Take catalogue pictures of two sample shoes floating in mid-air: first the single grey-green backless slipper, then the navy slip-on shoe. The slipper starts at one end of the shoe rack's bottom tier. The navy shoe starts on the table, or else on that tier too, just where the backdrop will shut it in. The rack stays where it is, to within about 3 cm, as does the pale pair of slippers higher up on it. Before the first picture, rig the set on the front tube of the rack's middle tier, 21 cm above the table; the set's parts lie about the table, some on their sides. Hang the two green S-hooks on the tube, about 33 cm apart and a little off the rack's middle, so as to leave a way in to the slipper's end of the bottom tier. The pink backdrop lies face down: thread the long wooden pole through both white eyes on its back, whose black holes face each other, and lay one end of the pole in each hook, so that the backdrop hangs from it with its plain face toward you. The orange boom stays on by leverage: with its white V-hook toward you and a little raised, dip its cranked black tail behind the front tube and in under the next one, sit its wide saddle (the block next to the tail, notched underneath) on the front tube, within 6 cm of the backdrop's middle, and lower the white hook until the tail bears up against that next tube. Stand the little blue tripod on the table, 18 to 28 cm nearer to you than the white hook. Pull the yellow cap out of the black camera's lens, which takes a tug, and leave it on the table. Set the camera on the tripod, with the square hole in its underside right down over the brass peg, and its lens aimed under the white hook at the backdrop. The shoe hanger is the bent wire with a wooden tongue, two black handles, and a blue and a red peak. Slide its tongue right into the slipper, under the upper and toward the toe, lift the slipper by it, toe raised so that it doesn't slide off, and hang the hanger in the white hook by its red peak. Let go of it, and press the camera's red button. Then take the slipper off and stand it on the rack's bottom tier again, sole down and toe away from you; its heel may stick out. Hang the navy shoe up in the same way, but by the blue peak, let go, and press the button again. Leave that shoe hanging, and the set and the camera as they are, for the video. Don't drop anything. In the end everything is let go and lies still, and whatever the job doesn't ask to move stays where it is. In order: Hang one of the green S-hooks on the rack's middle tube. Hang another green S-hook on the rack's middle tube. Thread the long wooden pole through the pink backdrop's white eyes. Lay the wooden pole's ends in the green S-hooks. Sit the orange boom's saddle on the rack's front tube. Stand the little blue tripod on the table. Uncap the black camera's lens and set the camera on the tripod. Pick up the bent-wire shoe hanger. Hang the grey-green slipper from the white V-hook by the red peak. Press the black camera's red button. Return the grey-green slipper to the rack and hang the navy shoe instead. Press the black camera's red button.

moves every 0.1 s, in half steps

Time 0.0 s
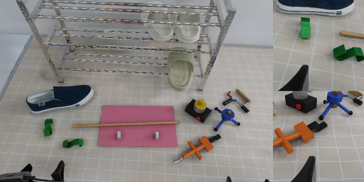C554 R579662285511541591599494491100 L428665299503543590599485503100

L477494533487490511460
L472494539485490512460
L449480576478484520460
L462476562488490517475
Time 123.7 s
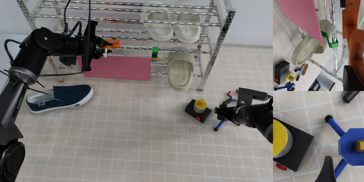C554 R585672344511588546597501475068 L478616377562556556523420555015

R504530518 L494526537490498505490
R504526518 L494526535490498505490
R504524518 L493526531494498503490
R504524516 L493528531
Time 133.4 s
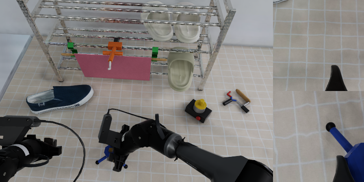C554 R476675309453588507514500599044 L433646309505583556600498494041

R448520487500478504490 L496496502
R471520495500490504490 L496496502
R482512500500496504490 L496496502
R484506502 L498496502
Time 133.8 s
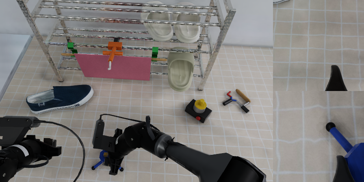C554 R473680308453588502507501600044 L433645308505583556600499494041

R486500503503498506490 L498498504
R486496503503500506490 L500498504
R488494501
R490494501
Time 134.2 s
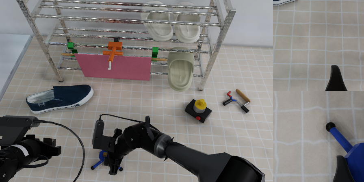C554 R472680308452588503507500600044 L433645309504582557600499494041

R490494501
R490494501
R492494501
R494496501
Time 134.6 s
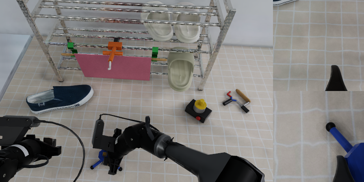C554 R472680308452587503507501600044 L433645309504582557600499494041

R496496500
R496496500
hold
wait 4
R500498502500500500525
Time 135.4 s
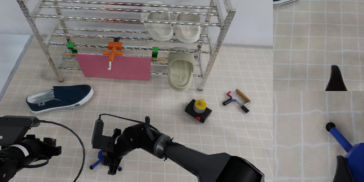C554 R471680308451587503507500600045 L433645309504582557600499494041

R500498502500500500525
R500500500500500500521
R502504498
R504504498
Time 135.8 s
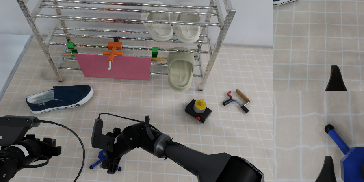C554 R471679309450587504507500600067 L433645309504582557600499494041

R504504498
R504504498
R502504498
R504504498
R510492497
R518480496
R538454498498502498500
R556434500498506498500
R590426511495520494500
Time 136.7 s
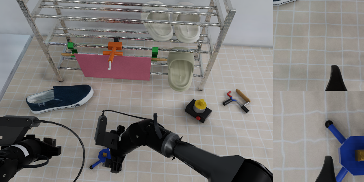C554 R474673308450586504508501600067 L433645309504582557600499494041

R613426521495534492500
R636430528493546491500
R648430533491554491500
R654430534491558491500
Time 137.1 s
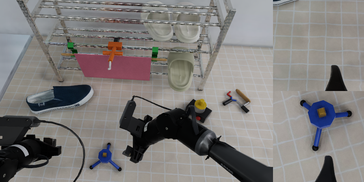C554 R496658313455588514535503594067 L433645309504582557600499494041

R656430532489560489500
R657438538489562489500
R659448544489564489500
R653478565491568491500
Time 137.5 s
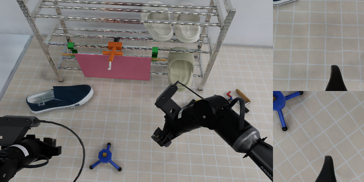C554 R520648320466591523566506575067 L433645309504582557600499494041

R649504581493570493500
R637532597495570494500
R629552605497570494500
R620562610497568494500
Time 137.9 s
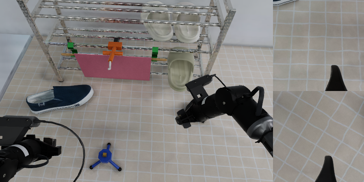C554 R540651332477593529588507547067 L433645309504582557600499494041

R616562611499566494500
R603552598501558494500
R589544583502550496500
R565528562502534496500
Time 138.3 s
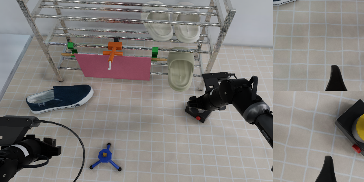C554 R557662348491594533599505512067 L433645309504582557600499494041

R547518543502522496500
R527508527502512496500
R516504516502506498500
R511502511
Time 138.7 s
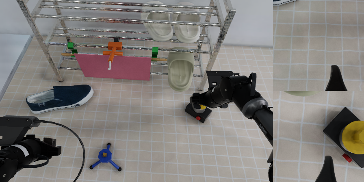C554 R560664352494594533600504505067 L433645309504582557600499494041

R511500509
R509500509
R509500509
R507502507
R507502505
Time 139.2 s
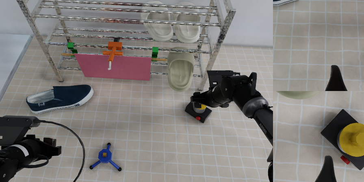C554 R561664352495594534600504504067 L433645309504582557600499494041

R504500504
hold
hold
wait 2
R498510502502500500500
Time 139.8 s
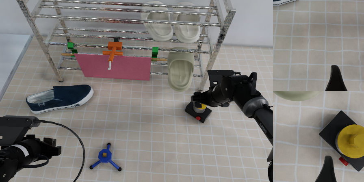C554 R561664353495594534600504504067 L433645309504582557600499494041

R498520504
R499540508504500500500
R497554508504500500500
R498548504
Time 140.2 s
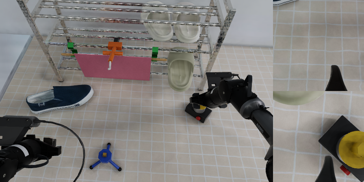C554 R562668355495593537600503504067 L433645309504582557600499494041

R497542506
R497534506
R496528504500500500500
R498528502
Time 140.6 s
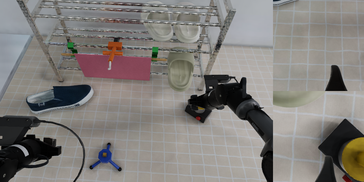C554 R561673357495592539600503504067 L433645309504582557600499494041

R498526500
R498526500
R498522498
R498522500
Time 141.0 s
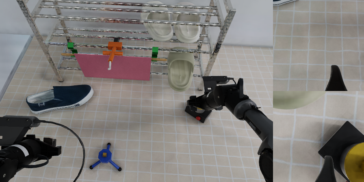C554 R561676358495592539600503504067 L433645309504582557600499494041

R498522500
R498520500
R498514498
R498508496
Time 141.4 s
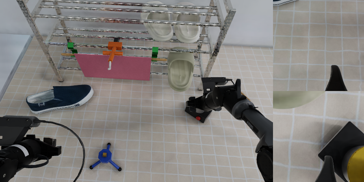C554 R561679359496592538600503504067 L433645309504582557600499494041

R498504496
R498504496
R499504494
R497504494
R498504496
R498504496
R500502496
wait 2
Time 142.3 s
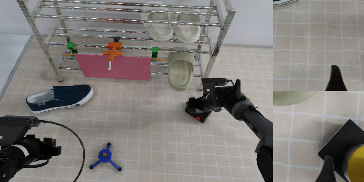C554 R561679358496593538600503504067 L433645309504582557600499494041

hold
hold
R500500500502500500460
R498500500500500500460
R500498500500500500460
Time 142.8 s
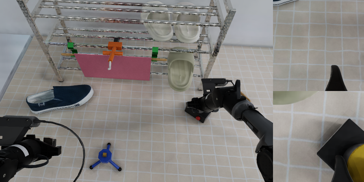C554 R561680358496592538600503504046 L433645309504582557600499494041

R500498502500500500460
R500498502500500500460
R500498500500500500460
hold
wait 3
